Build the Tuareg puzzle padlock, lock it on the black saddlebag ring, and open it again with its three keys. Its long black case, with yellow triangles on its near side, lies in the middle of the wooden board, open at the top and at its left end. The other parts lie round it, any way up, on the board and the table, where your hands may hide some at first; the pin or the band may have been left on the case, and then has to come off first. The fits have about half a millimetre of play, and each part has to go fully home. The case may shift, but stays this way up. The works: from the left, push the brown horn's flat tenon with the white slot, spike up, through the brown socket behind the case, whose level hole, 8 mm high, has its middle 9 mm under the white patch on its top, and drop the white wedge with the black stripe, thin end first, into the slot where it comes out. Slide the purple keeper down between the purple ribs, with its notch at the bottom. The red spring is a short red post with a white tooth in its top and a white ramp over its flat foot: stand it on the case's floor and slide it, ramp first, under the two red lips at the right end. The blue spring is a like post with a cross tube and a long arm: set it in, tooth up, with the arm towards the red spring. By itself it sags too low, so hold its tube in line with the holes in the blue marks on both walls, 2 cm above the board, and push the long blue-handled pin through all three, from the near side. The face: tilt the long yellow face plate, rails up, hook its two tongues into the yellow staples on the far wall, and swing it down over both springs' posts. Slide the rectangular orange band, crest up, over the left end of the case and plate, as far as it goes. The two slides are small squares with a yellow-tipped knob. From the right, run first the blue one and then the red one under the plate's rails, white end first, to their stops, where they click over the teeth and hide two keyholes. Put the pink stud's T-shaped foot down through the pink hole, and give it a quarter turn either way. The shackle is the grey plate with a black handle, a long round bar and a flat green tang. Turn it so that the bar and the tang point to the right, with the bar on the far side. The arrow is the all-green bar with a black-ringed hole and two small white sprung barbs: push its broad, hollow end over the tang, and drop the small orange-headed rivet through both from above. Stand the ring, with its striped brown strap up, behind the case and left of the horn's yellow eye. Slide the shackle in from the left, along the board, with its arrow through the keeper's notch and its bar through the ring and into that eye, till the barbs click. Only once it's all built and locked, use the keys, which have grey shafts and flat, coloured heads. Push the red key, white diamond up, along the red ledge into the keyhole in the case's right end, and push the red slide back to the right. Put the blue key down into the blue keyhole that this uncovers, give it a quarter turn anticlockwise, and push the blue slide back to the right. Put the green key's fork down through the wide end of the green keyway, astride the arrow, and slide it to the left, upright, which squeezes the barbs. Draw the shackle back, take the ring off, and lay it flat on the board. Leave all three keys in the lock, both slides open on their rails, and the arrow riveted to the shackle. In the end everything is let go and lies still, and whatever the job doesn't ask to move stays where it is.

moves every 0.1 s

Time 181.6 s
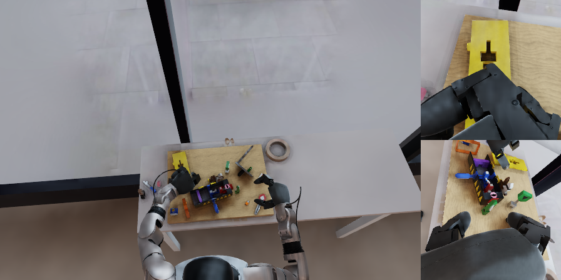C561 R540757334424558529500456590055e563748260 L467784359487583555597500523066e446742292

L499507501500501503500
L500505500500501503500
L500504499
L501503499
L501503499
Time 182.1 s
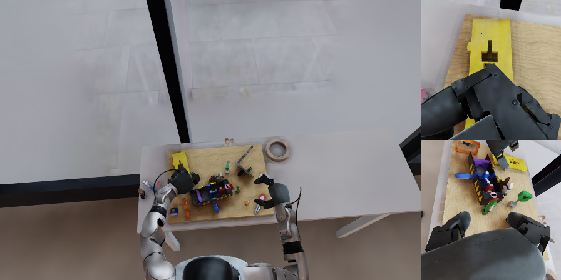C561 R540757334424558529500456590055e563748260 L467785360486582555597501523066e447742293

L501502499
L502502499
L502501499
hold
hold
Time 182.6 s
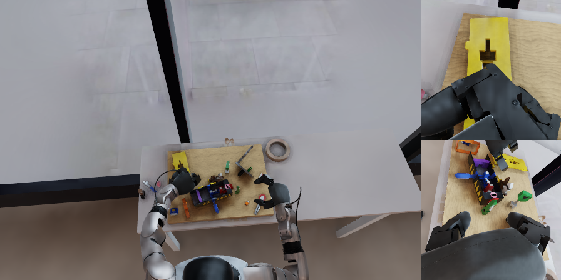C561 R540757334424558529500456590055e563748260 L467785360486582555598502522066e448742293

hold
L499502500
hold
hold
hold
hold
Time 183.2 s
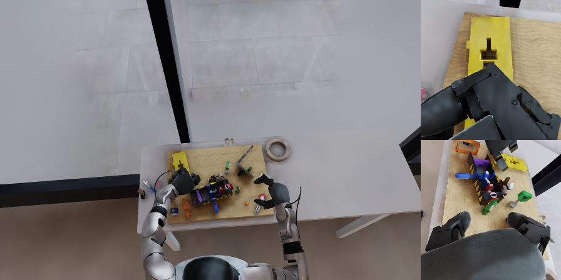C561 R540757334424558529500456590055e563748260 L467786360485582555597503522066e448742293

hold
hold
L501501500
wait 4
L500501499
L500502499
hold
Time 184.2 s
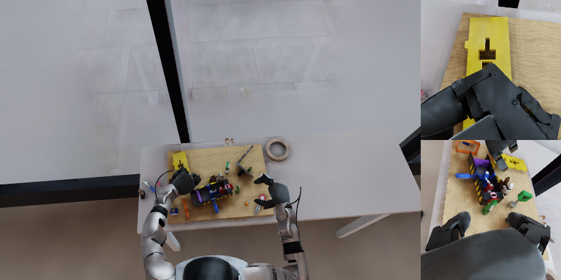C561 R540757334424558529500456590055e563748260 L467786360486582555598502522066e448743293

L499502499
L499502499
L499502499
hold
hold
